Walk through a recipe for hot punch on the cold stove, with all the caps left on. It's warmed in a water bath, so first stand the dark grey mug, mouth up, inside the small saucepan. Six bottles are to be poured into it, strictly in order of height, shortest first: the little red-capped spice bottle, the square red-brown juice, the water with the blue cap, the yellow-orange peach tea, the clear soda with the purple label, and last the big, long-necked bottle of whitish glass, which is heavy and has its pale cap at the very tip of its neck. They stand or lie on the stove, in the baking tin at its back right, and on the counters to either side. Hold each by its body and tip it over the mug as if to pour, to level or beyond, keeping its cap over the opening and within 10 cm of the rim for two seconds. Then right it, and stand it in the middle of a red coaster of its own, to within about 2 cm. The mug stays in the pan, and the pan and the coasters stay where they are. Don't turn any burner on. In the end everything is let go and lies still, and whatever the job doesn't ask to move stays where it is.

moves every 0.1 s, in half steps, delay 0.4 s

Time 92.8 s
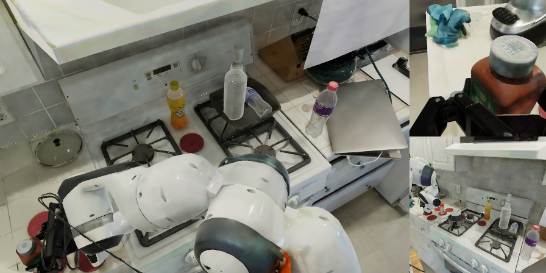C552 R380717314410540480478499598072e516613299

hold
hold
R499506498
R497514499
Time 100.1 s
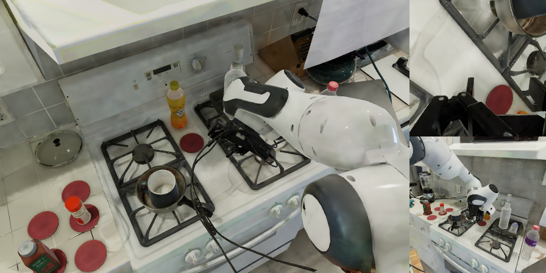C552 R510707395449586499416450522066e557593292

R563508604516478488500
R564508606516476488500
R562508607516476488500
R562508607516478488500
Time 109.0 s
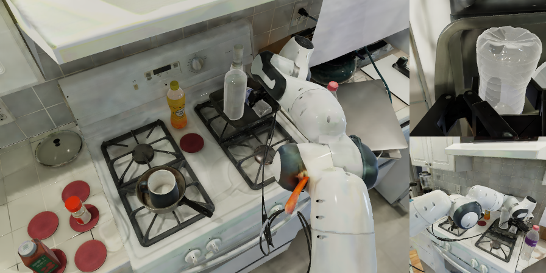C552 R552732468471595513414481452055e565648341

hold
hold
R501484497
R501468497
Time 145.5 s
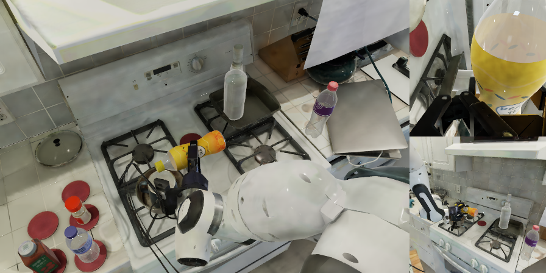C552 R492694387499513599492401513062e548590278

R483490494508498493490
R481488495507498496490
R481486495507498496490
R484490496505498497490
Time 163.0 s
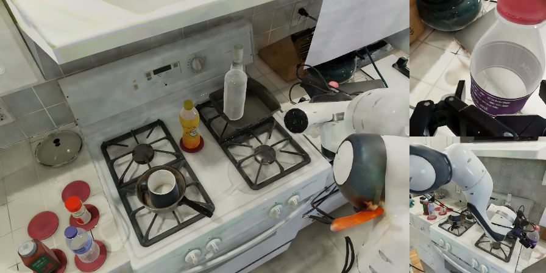C552 R608707440554554564577497437086e576603309

R497504506504496502460
R496502505503498501460
R497500502500500500460
R496498500500500500460
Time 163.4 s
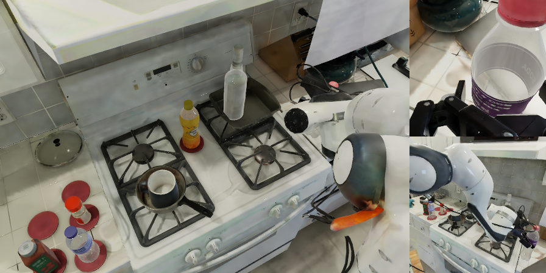C552 R608707441554554565577498437085e577603309

R496500500500500500460
R499500498500500500460
R502500499500502500460
hold
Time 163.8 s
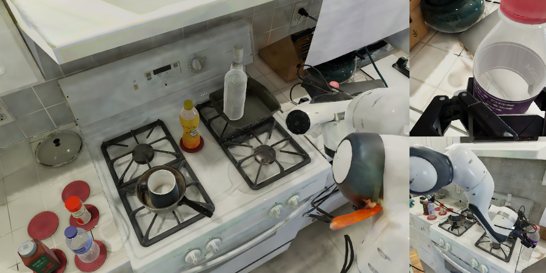C552 R608707442553554566578500438065e577603310

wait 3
R498466497501500502490
R494434494
R469424483504496507490
R443420470506490510490
R432432459506488510490
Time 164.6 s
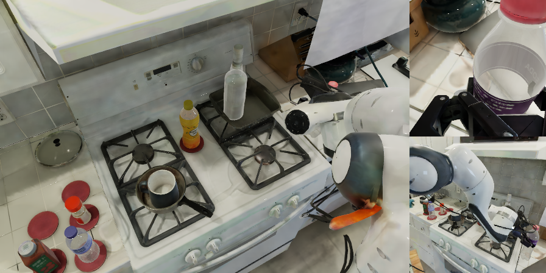C552 R607707442553554566578500438065e576603309

R419448445505490513490
R413458438506490515490
R409464435509490516490
R406466434509490516490
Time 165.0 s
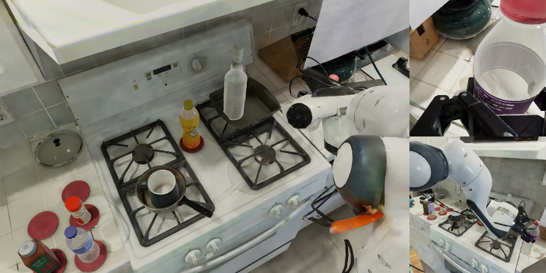C552 R603699443549554569579506439065e575601306

R408466433510490513490
R409466435510490513490
R409466435510490513490
R410468437510488513490
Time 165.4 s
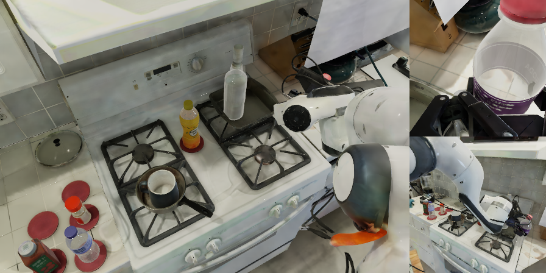C552 R589694437539555573581516444065e571596299

R411470439510488513490
R411472439509488511490
R411472439509488511490
R409474440509488511490
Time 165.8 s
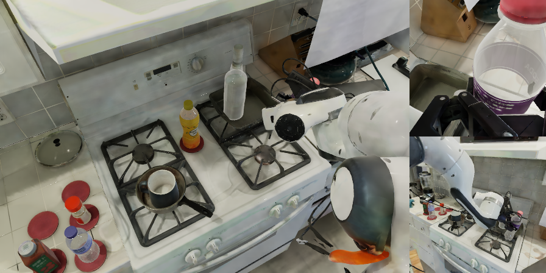C552 R576692432532555577582525448065e568593293

R410474441509488511490
R410476441509488511490
R413476442511488510490
R411478443511488510490
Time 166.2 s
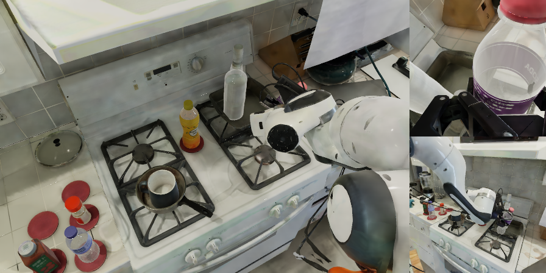C552 R563690426523555580582533454065e565591287

R411480443511488510490
R412480445509488511490
R413482446511490510490
R413482446511490510490
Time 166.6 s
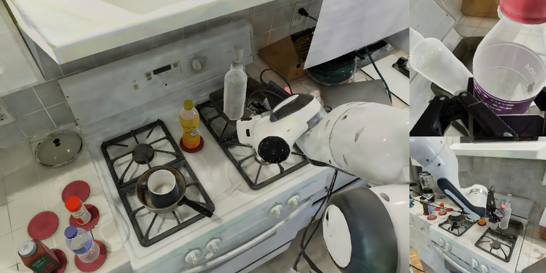C552 R549688420514553583582541460065e562589282

R416482447511490510490
R417482449513492511490
R418482451513494511490
R417484453513494511490
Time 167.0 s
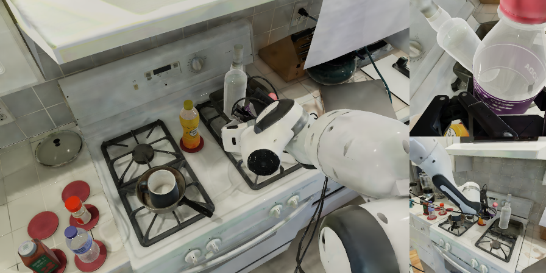C552 R532687413504552585580550466065e559588277

R417484453514494513490
R418486455514494513490
R418486455514494513490
R418486455514494513490
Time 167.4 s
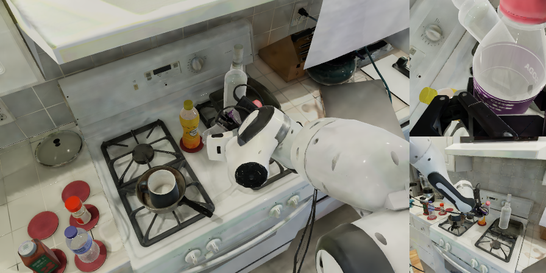C552 R520687408497550586577556470065e557588275

R417486456514496515490
R418486458514496515490
R418488458514496515490
R418492458512498516490
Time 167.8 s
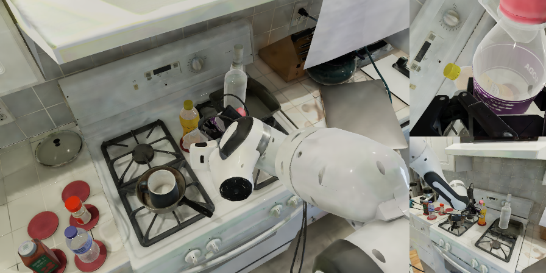C552 R506687403491547588573563474065e555588273

R419494460510498517490
R417498461511500519490
R415502462510500522490
R416506463509500523490
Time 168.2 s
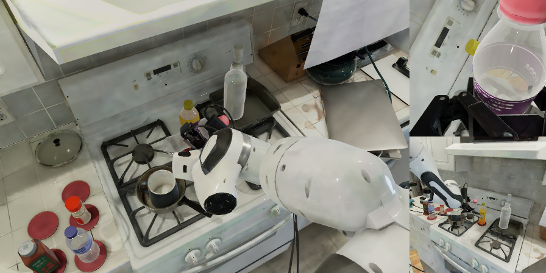C552 R492687397484543589567571478065e553588272

R414508464509500523490
R414508464508500525490
R413508465509502527490
R409508467509502532490
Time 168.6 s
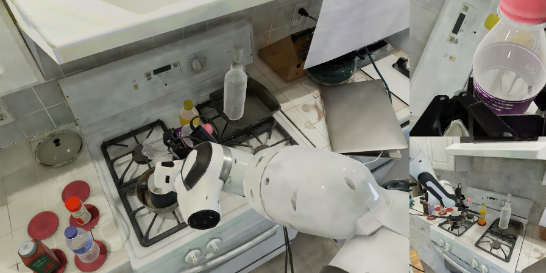C552 R478687391478537590559579482065e551588272

R407510468508500534490
R412510472508500534490
R416510475508500537490
R421510479509498539490
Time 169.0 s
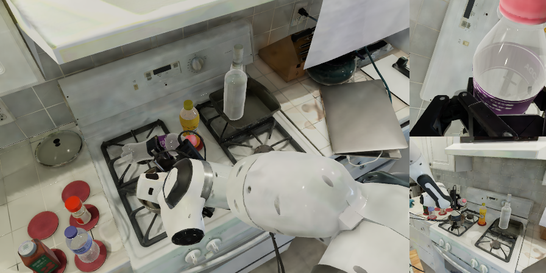C552 R465688385473531591548586485065e549589275

R431508485508498534490
R439508487508496534490
R448504491508496534490e472522539
R456502491509496532490e474520534
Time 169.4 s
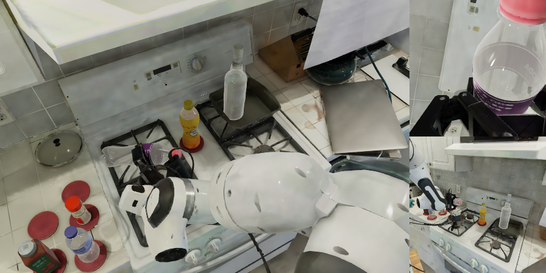C552 R454690380469523592531594487065e545591281

R463500492508496525490
R468498493510496524490
R475498496511496526490
R477498497510496529490
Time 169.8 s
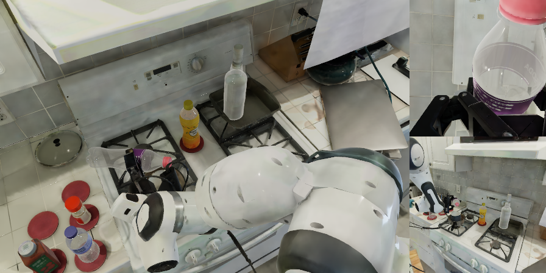C552 R446693378465516592514598489065e542594288

R481500499509496523490
R485500497508496521490
R487496498508496521490
R488494500509496520490
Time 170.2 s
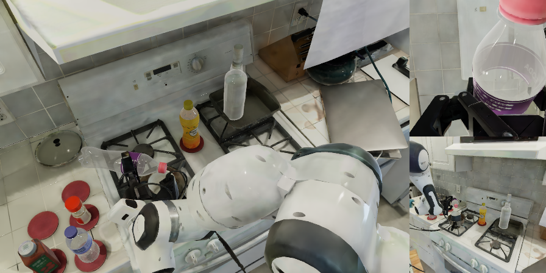C552 R442694377463509593501600491065e539596291

R490492499508496518490
R493492500507496512490
R495490499507496508490
R495486499506496503490
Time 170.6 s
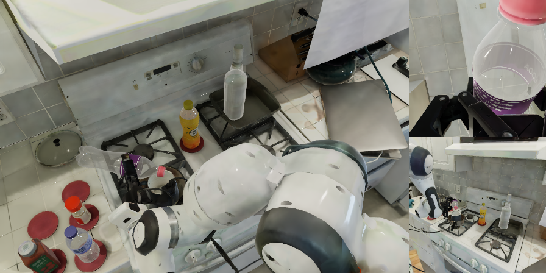C552 R441695377462503592490599492065e537599295

R494484497508498502490
R494484497507498500490
R495488496505498501490
R496494498
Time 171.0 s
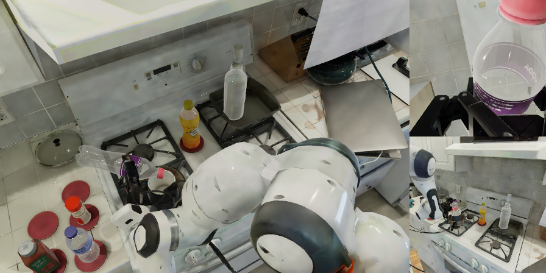C552 R440697377462501592484598493065e536600297

hold
hold
hold
hold
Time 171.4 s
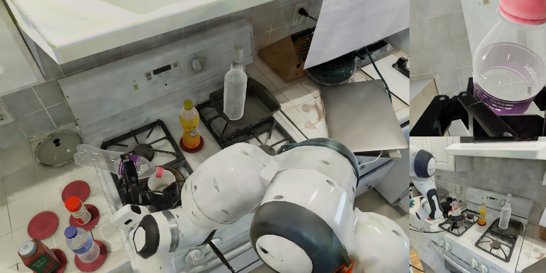C552 R439695376461498592483598495065e535600297

hold
hold
hold
hold
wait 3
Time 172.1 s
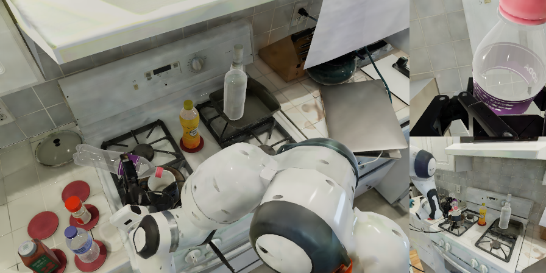C552 R439695376461498592483598495065e535600298

hold
hold
hold
hold
